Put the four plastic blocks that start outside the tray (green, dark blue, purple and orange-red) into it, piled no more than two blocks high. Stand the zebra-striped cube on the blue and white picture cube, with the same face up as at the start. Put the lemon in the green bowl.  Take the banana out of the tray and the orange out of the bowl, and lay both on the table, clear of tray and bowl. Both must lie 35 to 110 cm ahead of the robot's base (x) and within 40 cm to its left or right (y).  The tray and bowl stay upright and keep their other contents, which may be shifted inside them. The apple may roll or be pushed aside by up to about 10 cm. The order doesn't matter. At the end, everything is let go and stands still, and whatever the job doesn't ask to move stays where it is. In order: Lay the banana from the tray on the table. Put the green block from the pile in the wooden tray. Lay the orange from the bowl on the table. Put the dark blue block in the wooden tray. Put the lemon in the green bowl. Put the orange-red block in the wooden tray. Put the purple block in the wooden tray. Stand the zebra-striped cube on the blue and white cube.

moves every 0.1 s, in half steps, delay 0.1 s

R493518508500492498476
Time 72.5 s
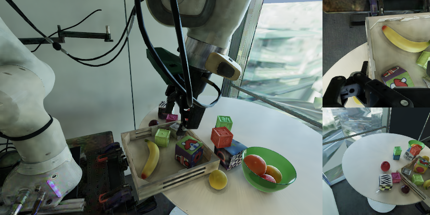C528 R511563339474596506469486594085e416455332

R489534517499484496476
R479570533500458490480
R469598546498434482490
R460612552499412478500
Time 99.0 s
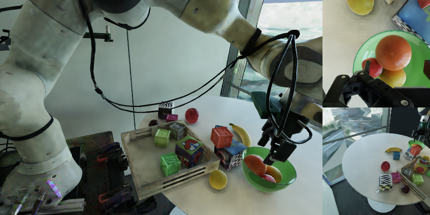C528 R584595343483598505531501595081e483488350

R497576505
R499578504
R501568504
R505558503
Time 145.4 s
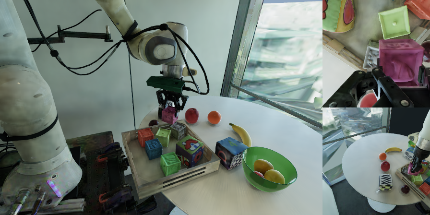C528 R513589392500600500418500557048e429456343

R423460306500580498490
R422462310500574498490
R423464314500570498490
R429484341500556500490
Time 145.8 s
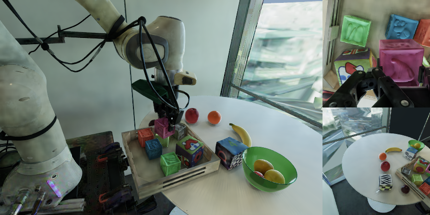C528 R507586364500600500445500583048e415455331

R437506368500542500490
R450546419500526500490
R462582457500516500490
R474598483498508498490
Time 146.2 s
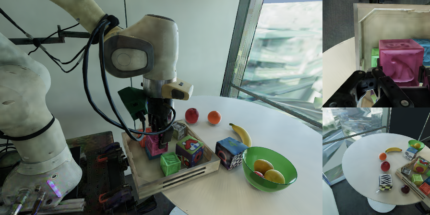C528 R501589348500600501459499591048e408456327

R482604492
R488592492
R494578493
R497560495
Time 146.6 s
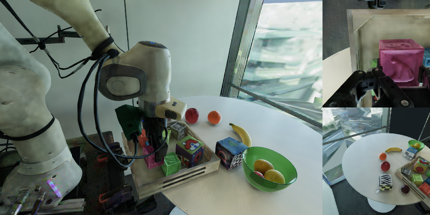C528 R499603347501600500460500592048e418455331

R496548499
R496536501
R497528503
R498520502
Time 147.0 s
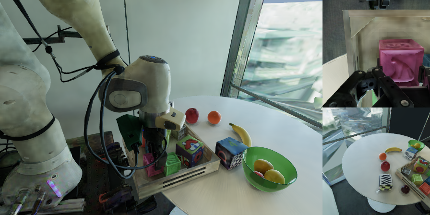C528 R499609347501600499460501592048e427455334

R498516500
R498510500
R500504500
hold
